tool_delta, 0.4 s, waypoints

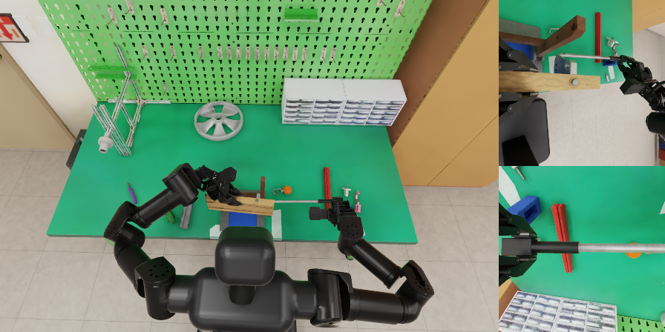R 387 1259 612, 10 72 68, -3 -68 73, 26. L -48 1136 560, 70 71 -10, -12 -3 -99, 28. Camera 1428, 0 84 54, 100 0 0

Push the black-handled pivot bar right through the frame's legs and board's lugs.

R486545458453500505486 L500500500500500500487
